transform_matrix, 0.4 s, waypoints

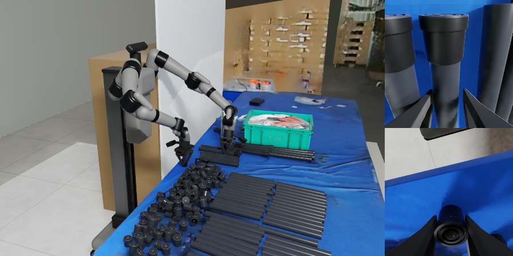R 307 -110 22, -1 1 -100, 23 97 0, 31. L 484 98 17, -2 -27 -96, -8 -96 28, 32. Camera 898 -1663 826, -31 89 -34, 94 33 0
right matrix: -0.972 0.234 -0.013 0.307 0.234 0.972 0.007 -0.110 0.014 0.004 -1.000 0.022; gripper: 0.031
left matrix: 0.997 -0.079 -0.024 0.484 -0.082 -0.958 -0.274 0.098 -0.001 0.275 -0.961 0.017; gripper: 0.032

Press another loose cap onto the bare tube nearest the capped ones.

right matrix: -0.970 0.243 0.015 0.306 0.244 0.965 0.100 -0.111 0.010 0.101 -0.995 0.055; gripper: 0.018
left matrix: 0.986 -0.164 -0.030 0.480 -0.166 -0.957 -0.236 0.106 0.010 0.238 -0.971 0.055
